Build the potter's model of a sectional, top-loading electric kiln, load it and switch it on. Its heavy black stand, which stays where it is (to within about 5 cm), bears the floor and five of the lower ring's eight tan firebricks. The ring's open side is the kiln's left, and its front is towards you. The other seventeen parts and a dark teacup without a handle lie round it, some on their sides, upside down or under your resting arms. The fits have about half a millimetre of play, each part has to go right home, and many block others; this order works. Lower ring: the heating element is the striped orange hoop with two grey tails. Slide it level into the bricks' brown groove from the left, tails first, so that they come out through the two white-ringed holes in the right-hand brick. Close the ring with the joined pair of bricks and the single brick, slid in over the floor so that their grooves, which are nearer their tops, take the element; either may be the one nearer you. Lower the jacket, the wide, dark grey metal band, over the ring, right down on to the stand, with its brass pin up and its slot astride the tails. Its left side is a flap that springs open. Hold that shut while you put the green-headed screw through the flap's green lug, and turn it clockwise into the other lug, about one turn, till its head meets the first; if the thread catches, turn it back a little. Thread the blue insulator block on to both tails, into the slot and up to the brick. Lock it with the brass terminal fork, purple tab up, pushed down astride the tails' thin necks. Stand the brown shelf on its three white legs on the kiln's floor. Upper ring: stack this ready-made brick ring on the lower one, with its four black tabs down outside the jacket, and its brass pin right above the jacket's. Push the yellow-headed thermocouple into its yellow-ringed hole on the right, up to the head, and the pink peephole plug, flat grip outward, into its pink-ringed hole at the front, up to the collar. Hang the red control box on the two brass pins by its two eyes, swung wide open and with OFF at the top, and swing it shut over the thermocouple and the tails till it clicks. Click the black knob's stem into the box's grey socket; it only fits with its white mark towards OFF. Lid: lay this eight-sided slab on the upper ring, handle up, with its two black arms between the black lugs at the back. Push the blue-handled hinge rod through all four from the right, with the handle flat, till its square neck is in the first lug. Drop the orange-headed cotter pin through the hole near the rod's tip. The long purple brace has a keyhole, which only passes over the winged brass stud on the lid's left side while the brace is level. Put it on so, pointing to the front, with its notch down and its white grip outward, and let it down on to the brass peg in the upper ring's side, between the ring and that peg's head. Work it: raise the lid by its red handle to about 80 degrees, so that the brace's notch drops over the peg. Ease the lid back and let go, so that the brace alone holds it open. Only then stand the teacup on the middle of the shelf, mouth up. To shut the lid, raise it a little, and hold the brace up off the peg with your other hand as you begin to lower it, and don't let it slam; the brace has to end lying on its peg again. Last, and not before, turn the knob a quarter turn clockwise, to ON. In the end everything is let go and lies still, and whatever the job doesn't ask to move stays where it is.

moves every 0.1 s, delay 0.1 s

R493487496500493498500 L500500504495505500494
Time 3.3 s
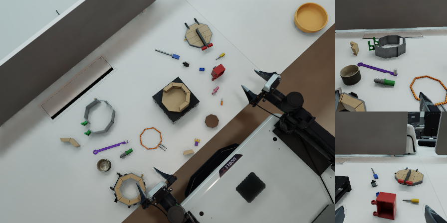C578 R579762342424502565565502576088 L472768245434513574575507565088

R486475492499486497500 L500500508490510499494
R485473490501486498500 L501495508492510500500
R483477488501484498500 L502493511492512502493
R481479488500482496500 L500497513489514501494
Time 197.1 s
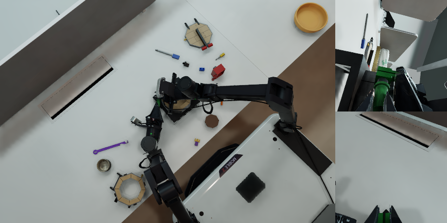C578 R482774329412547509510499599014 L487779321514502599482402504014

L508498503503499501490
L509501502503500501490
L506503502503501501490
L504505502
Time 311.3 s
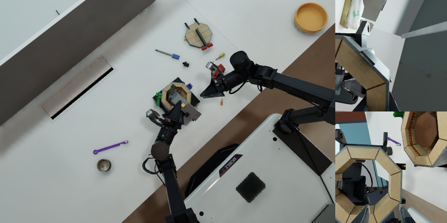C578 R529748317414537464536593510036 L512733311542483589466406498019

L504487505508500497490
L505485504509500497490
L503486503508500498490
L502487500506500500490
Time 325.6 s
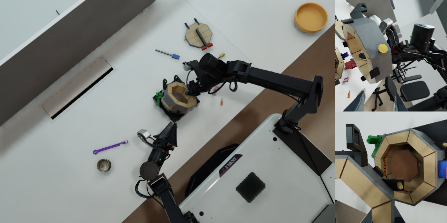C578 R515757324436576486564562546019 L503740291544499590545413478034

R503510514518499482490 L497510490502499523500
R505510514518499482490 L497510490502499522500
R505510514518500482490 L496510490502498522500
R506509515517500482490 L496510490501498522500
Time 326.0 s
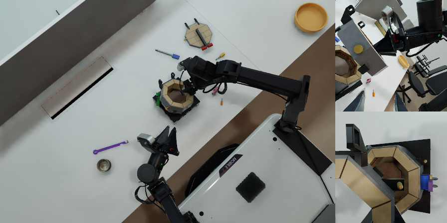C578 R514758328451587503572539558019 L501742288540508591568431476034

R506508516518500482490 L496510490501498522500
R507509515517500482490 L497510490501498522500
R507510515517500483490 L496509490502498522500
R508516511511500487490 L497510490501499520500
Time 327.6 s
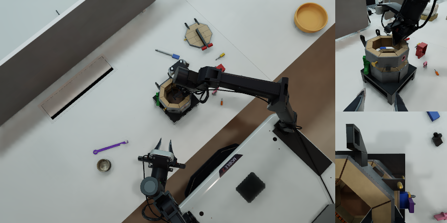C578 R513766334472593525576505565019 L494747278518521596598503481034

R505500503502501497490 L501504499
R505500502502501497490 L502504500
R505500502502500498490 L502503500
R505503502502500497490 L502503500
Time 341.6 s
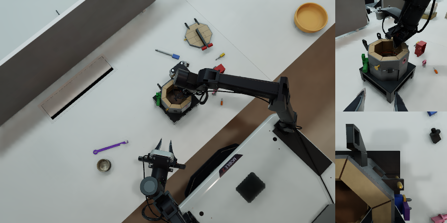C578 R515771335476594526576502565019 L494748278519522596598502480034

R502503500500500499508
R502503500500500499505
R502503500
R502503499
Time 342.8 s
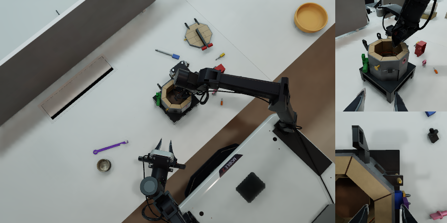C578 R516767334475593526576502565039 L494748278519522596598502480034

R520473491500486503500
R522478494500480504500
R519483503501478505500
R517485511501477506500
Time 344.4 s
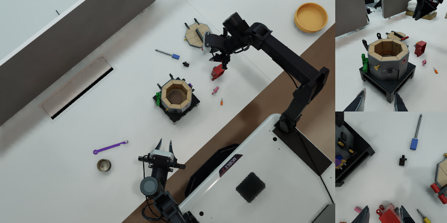C578 R542756364445583497506507600035 L494748278519522596598502480034

R513516522499482505495
R513517522499483506500
R514519520499483506500
R514520519499483506500
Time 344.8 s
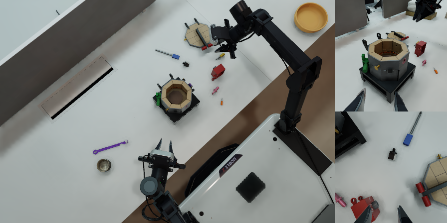C578 R548763375442581488488506599031 L494748278519522596598502480034

R514521518499483506500
R508513508498488505500
R509514505498488505500
R511518507498486506500
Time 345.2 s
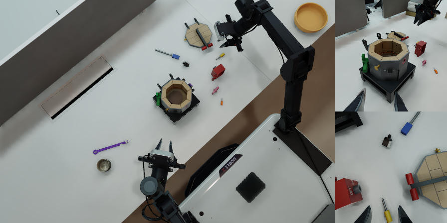C578 R554770383442579480472504596031 L494748278519522596598502480034

R517527511498485506500
R512518505498490505500
R510517501498489506495
R510518500498488506495
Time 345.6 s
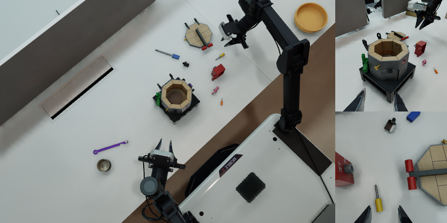C578 R560779388443577472459502591030 L494748278519522596598502480034

R513523500497489505500
R512518500497491505500
R507513498498493505500
R505510495497494504500
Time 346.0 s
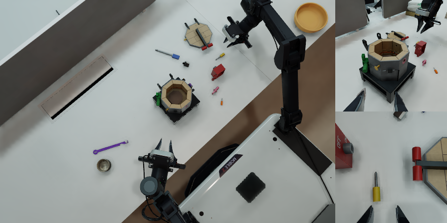C578 R565787391444575466448501585026 L494748278519522596598502480034

R504509495497496504500
R503507495497497504500
R503506495497497503500
R502506495497497503500
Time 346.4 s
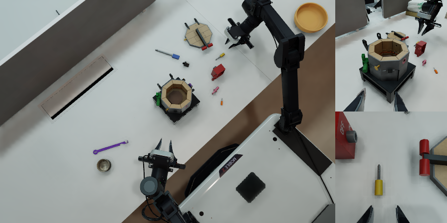C578 R567790391445575463444499583026 L494748278519522596598502480034

R502506494496497503500
R502505495497498503500
R501503495497499503500
R500501495497499503500
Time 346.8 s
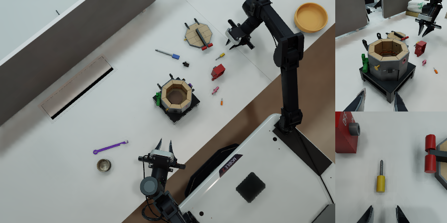C578 R568793391445574461441499581026 L494748278519522596598502480034

R499500495496500502500
R498500495496500502500
R498499495496500502500
R498499494496500502500
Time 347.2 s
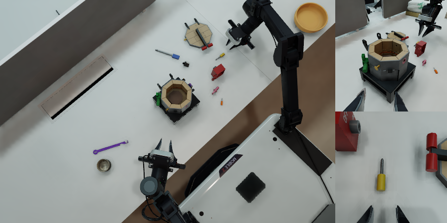C578 R569793391445574461440498580026 L494748278519522596598502480034

R498499494496500502500
R498499494496500502500
R498499494497500502500
R498498494497500502500
R498499495497500502500
R498498495497501502500
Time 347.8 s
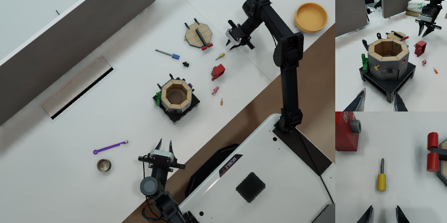C578 R569794391446574461440499580026 L494748278519522596598502480034

R498498495497500502500
R498497495497500502500
R498496495497500502500
R498497495497500502500
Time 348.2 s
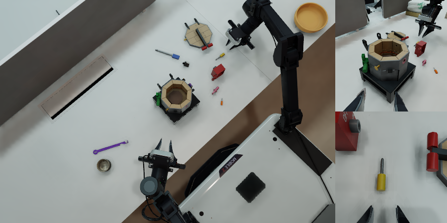C578 R569794391445574461440498580026 L494748278519522596598502480034

R498497495497500502500
R498498494497500502500
R498498494496500502500
R498498495497501502500
R498498495497501502500
R498498495497500502500
R498496495497500502500
R498496495497500502500
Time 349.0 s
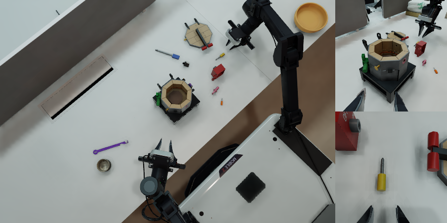C578 R569794391445574461440498580026 L494748278519522596598502480034

R498497494497500502500
R498497495497500502500
R493504489496501502500
R490509484496501502500
R488509484497501503500
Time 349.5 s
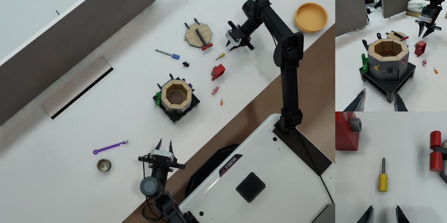C578 R569796389446574460440500580026 L494748278519522596598502480034

R488504488498501504500
R489502491498501504500
R491502493498502503500
R492502492497501502500
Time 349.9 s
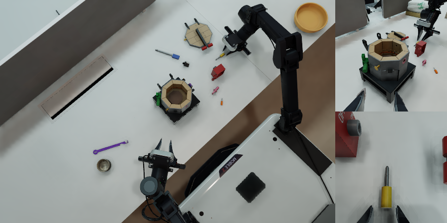C578 R565799386445574460440499580026 L494748278519522596598502480034

R492501493497501503500
R492501492497501503500
R492502492497501503500
R493500493497501503500
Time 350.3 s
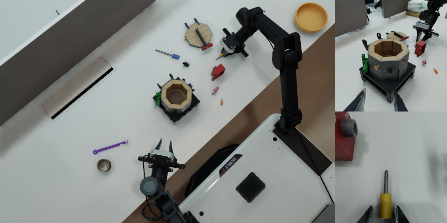C578 R563802385445574460441499580026 L494748278519522596598502480034

R495499494497500502500
R497498494497500501500
R497498495
R498499495
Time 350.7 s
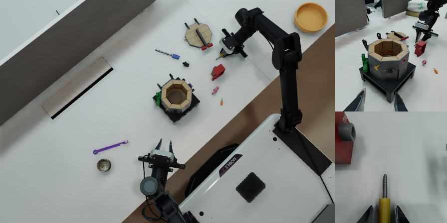C578 R562802384444573460441498580026 L494748278519522596598502480034

R499499495
R499499495497501501500
R500499495497500501500
R500499495497500501500
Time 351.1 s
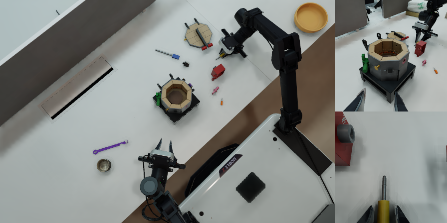C578 R562802384444573461441498581026 L494748278519522596598502480034

R500499495497500501500
R499499495497500501500
R499499495497500501500
R500499495497500501500
R500499495497500501500
R500499495497500501500
R500499495497500501500
R500499495497500501500
R499499496
R499499497
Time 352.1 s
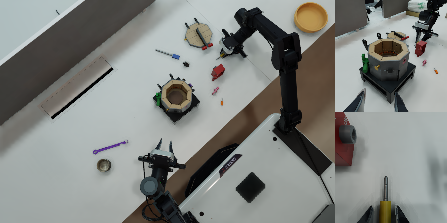C578 R562801384444573460441499581026 L494748278519522596598502480034

R499499497
R499500498
R499500498
R498499499
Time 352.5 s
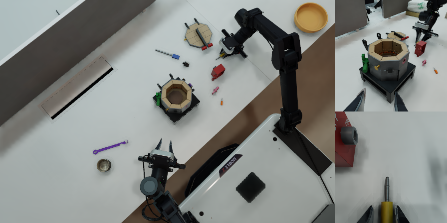C578 R562801383444572459441500581026 L494748278519522596598502480034

R498499499
R499499499
R499499498
R498499498499500501474
R498499499499500501474
R499499499499501501488
R499499499499500501490
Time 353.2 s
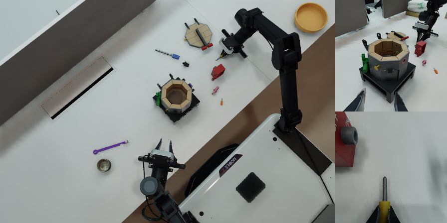C578 R562801383444572459441500581011 L494748278519522596598502480034

R498499499499500502490
R498499499499500501490
R499499499
R499500498
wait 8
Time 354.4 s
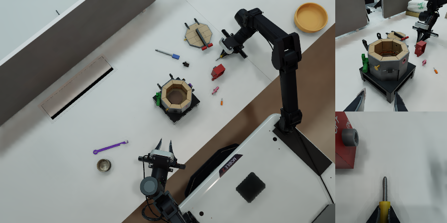C578 R562801383444572459441500581011 L494748278519522596598502480034

R499485500
R498470499
R486460489500499501490
R473456480500499502490
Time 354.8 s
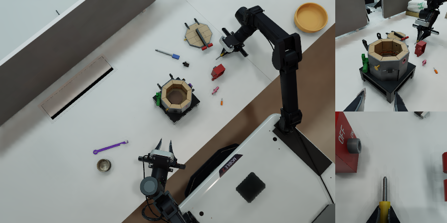C578 R561796383444572459441500581011 L494748278519522596598502480034

R463459469499498503490
R463462465498499503490
R470471469498499502490
R475478474499500502490
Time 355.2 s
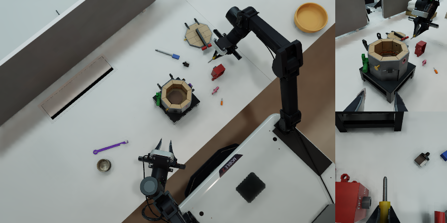C578 R548781371443569456437499578011 L494748278519522596598502480034

R478482475499500502490
R485487484
R485487483499500502490
R483488478498500502490
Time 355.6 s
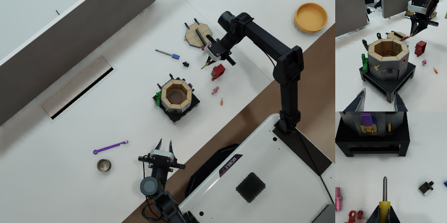C578 R540776362443567454436499577011 L494748278519522596598502480034

R479485472499499502490
R484488480
R487490484499500502490
R489492484
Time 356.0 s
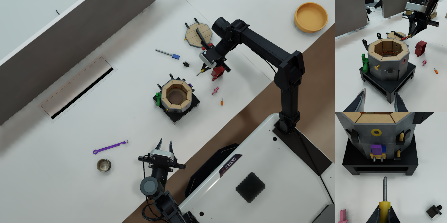C578 R534772353443566451435499576011 L494748278519522596598502480034

R488491482499500502490
R488491484
R492494492500500502490
R493495495
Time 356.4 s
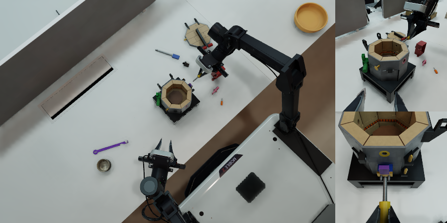C578 R530771347443564449434500575011 L494748278519522596598502480034

R493495495
R493495494
R493496494500500501490
R494496496
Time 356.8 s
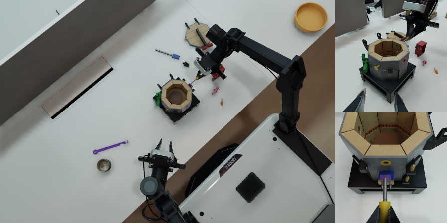C578 R528770344442564449434500575011 L494748278519522596598502480034

R494496496
R493496496
R495496498
R498496500
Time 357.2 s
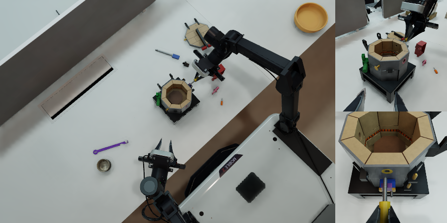C578 R526770342443564448434501575011 L494748278519522596598502480034

R499497501
R499497502
R499497502
R499497502
R499497502
R499497502
R499497502
R499497502
R499497501
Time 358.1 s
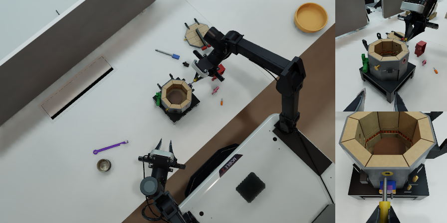C578 R526770342442564449434500575011 L494748278519522596598502480034

R499498501
hold
hold
R499499499
R498500498
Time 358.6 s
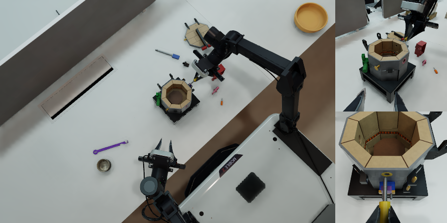C578 R526769342442563449434500575011 L494748278519522596598502480034

R498500499
hold
hold
hold
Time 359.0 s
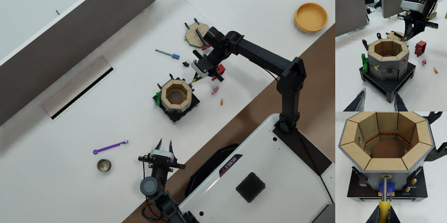C578 R525769342442563449434500575011 L494748278519522596598502480034

hold
hold
hold
R500501501
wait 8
R498501498
R496501496
R495501495
R494500495
R494500494
R494499494
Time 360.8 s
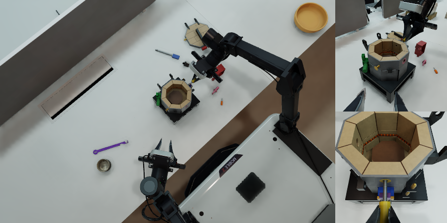C578 R524769341442564450434499575011 L494748278519522596598502480034

R494499494
R493499494
R493499494
R493499494
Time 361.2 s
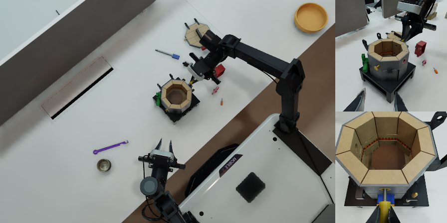C578 R522769339442565450434499575011 L494748278519522596598502480034

R493499494
R494499494
R495500494
R496500495498499501490
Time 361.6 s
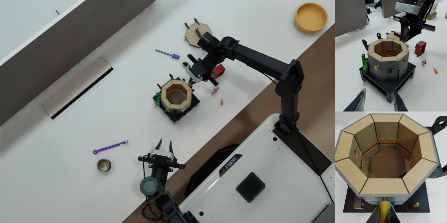C578 R520769337442565450434499575011 L494748278519522596598502480034

R498500496
R499499496
R499499497
R499499497
R499499496
R499499497
R499499497
R499499497
R499499497
R499499497
R499499497
R499499497
R499499497
R499499497
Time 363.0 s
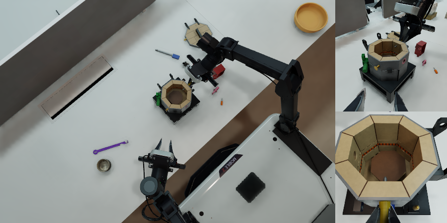C578 R519769337442564450434500575011 L494748278519522596598502480034

R499499497
R499499497
R499499497
R499499498
R499499498
R499499497
R499499498
R499499498
R499499497
R499499497
R499499497
R499499498
R499499498
R499500498499500501523
R500500499500500500523
R500500500500500500517
